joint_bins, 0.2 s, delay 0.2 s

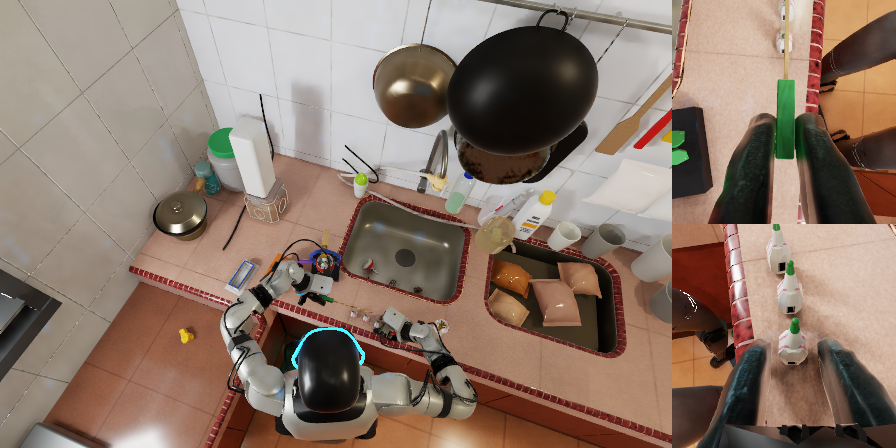R joints 5 -65 17 -11 34 10 40, 227 -162 18, 41 65 -65, 85 -52 1, 29. L joints -75 43 -64 10 -29 23 -70, 289 17 96, -12 -55 -83, -96 28 -5, 10. Camera -105 -2 1131, 54 -2 -84, -1 -100 2

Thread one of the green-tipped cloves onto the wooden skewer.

128 129 128 130 128 126 130 0 128 128 128 128 128 128 128 0
